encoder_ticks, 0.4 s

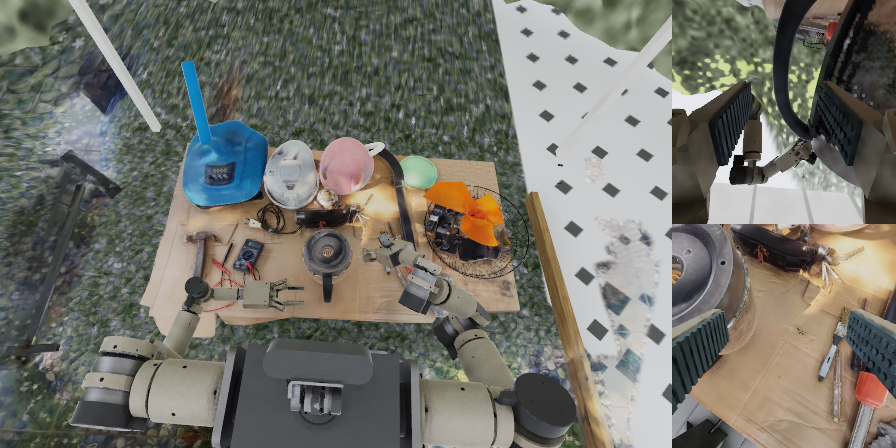R joints 151 -101 38 96 30 -104 -141, 455 -118 253, 48 35 -80, 55 -84 -3, 71. L joints -83 -92 103 -99 -82 74 -99, 315 105 129, 8 -99 -7, 99 8 -10, 44. Camera -15 -24 1326, 45 3 -89, 7 -100 1
3769,900,2479,3145,2391,866,445,71,1104,1005,3217,924,1114,2885,917,44

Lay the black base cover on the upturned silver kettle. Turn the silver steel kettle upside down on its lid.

done
